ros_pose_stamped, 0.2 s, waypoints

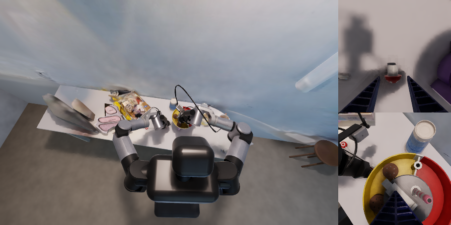R 430 -19 206, 36 35 -86, 71 -71 1, 0. L 407 106 27, 22 -19 -96, 24 -94 24, 51. Camera -1 53 1270, 40 2 -92, 2 -100 -1
right_pose: {position: {x: 0.4305, y: -0.0194, z: 0.2059}, orientation: {x: -0.891, y: -0.371, z: -0.243, w: 0.098}}
right_gripper: {position: 0.0000}
left_pose: {position: {x: 0.4071, y: 0.1062, z: 0.0270}, orientation: {x: 0.980, y: 0.133, z: 0.096, w: 0.109}}
left_gripper: {position: 0.0510}

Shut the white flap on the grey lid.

right_pose: {position: {x: 0.4302, y: -0.0196, z: 0.2059}, orientation: {x: -0.892, y: -0.370, z: -0.241, w: 0.094}}
left_pose: {position: {x: 0.4080, y: 0.1063, z: 0.0235}, orientation: {x: 0.980, y: 0.133, z: 0.095, w: 0.109}}
left_gripper: {position: 0.0476}
